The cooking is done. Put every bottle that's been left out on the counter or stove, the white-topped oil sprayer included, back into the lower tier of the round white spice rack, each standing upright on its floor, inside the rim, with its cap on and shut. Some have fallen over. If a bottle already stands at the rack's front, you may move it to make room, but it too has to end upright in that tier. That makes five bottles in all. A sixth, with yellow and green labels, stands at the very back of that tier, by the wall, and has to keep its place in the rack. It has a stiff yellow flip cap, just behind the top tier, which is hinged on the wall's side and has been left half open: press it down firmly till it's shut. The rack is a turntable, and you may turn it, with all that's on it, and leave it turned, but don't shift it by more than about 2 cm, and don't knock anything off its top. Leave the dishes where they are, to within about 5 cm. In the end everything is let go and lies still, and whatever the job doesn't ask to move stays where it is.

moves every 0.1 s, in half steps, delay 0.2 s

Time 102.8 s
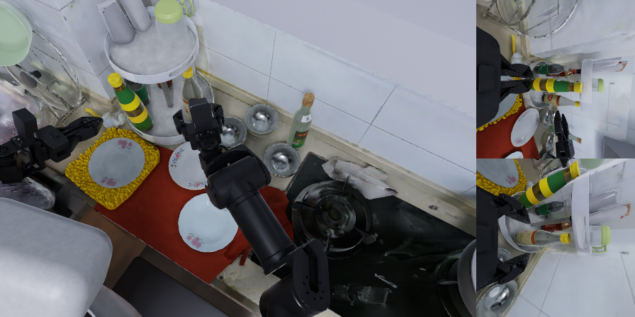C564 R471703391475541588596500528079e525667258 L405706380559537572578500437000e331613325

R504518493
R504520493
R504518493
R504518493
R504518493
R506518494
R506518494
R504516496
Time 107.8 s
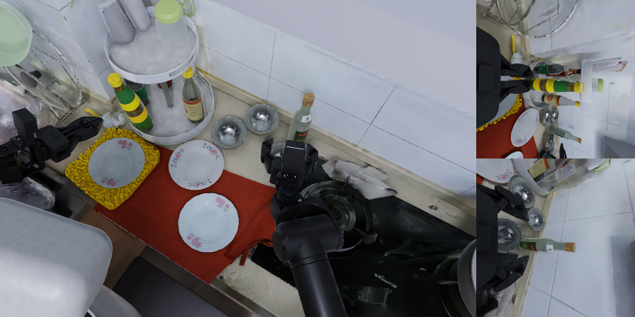C564 R540711367517543589598500481090e541670225 L405706380559537572578500437000e331613325

R511500508500502500500
R511498508
R510498507501502501500
R511498505
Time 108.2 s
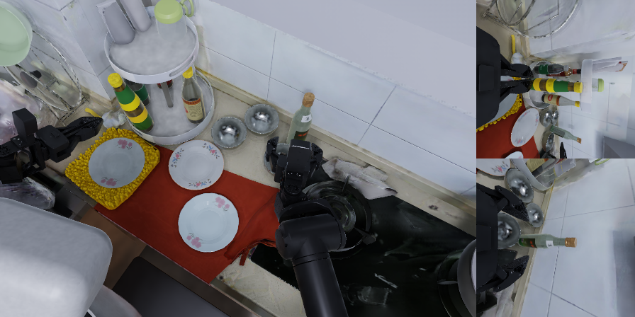C564 R542712368519543588598500479090e540670226 L405706380559537572578500437000e331613325

R509498506501502501500
R506496506
R503494506
R501492504
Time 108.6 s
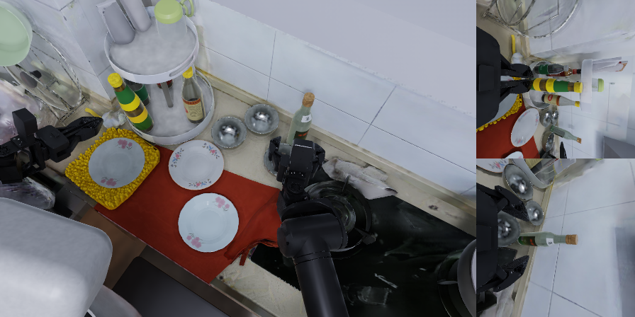C564 R544713369519543588598500478090e540670227 L405706380559537572578500437000e331613325

R501492504
R500492503
R500492503
R500492503
R500492503
R500492503
R500494503
R500496503
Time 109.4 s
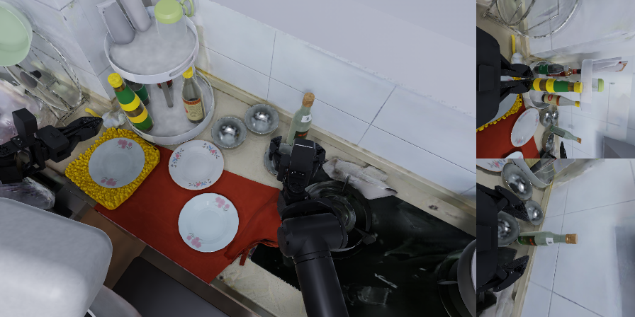C564 R544712369520543588598500478090e540670227 L405706380559537572578500437000e331613325

hold
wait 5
R507512527
R513522549
R512526551
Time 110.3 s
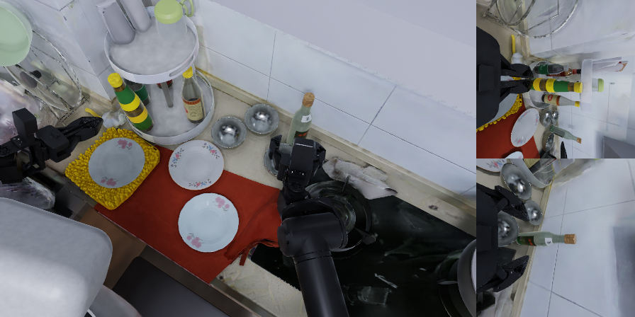C564 R545712370520542588598500478090e540670228 L405706380559537572578500437000e331613325

R509518531
R506516525
R507516527
R505516527
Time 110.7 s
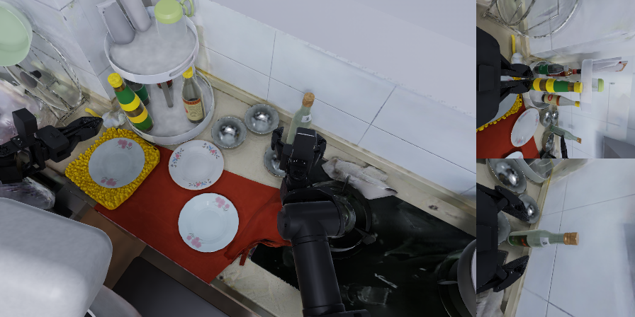C564 R547716379520542588598501478090e536671237 L405706380559537572578500437000e331613325

R506512520
R504510515
R502510513
R500508511
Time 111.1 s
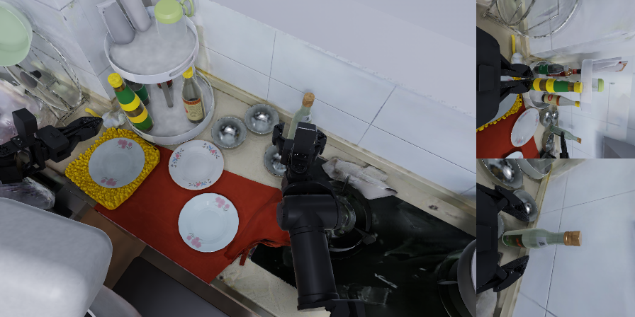C564 R548718384520542588598501478090e534671242 L405706380559537572578500437000e331613325

R502508510
R503506508
R503506508
R500506508e489508509
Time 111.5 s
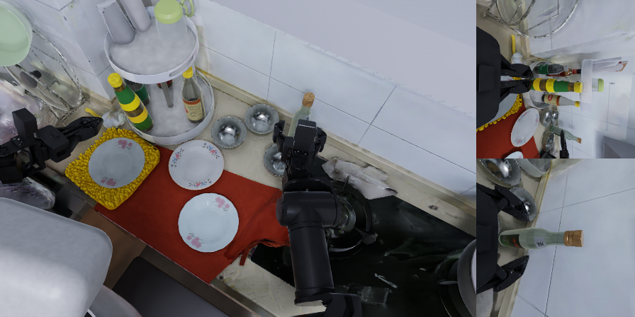C564 R548719386520542588598501478090e532671244 L405706380559537572578500437000e331613325

R499504504500500497460e490508504
R499506499500502500460
R500506497499500501460
R499504499499500501460
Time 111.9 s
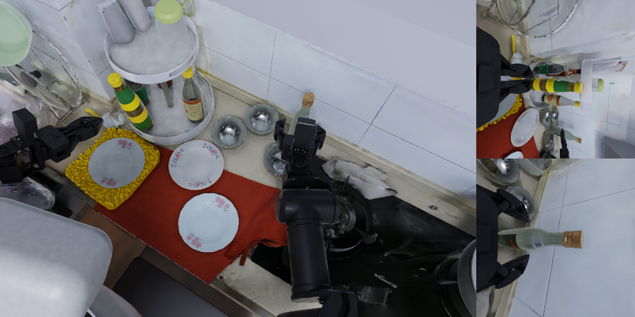C564 R549719387520542588597500478068e531672246 L405706380559537572578500437000e331613325

R499504499500500500460
R499504499500500500460
R499504499500500500460
hold
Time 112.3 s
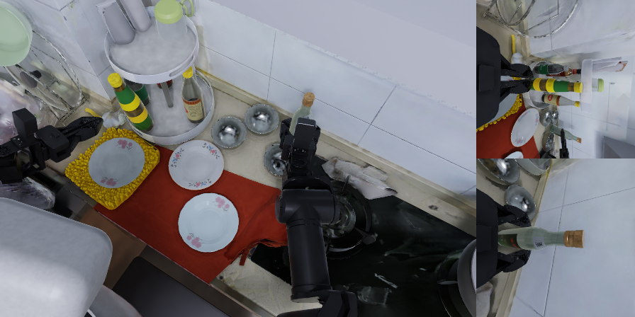C564 R549719387520542589598500478055e531672245 L405706380559537572578500437000e331613325

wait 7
R499466499
R499428499
R501394504
R504364515508500500490
R476372510513496498490
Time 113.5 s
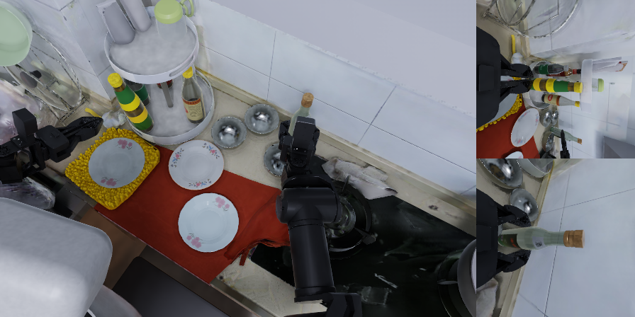C564 R548715385520546587597499478055e533670244 L405706380559537572578500437000e331613325

R448392502514492497490e507500487
R426434495511490500490e496518482
R426462493513490501490
R429476492511490500490
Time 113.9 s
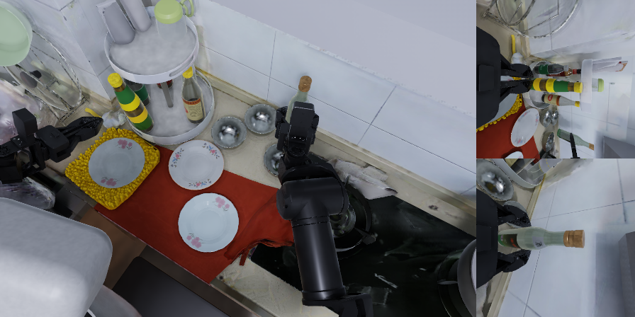C564 R541699385517542589598500481055e536668242 L405706380559537572578500437000e331613325

R459476496510494498490
R458474498510494498490
R448474494511494500490
R425476491511490500490
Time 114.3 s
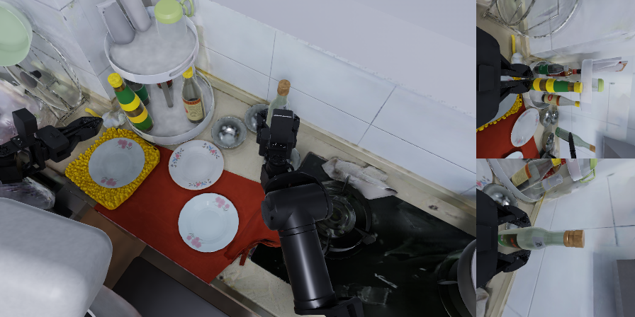C564 R529699382512539591599500487055e534672239 L405706380559537572578500437000e331613325

R450476496508494500490
R456474496510494498490e487518493
R446472495513494498490
R422476491513490501490
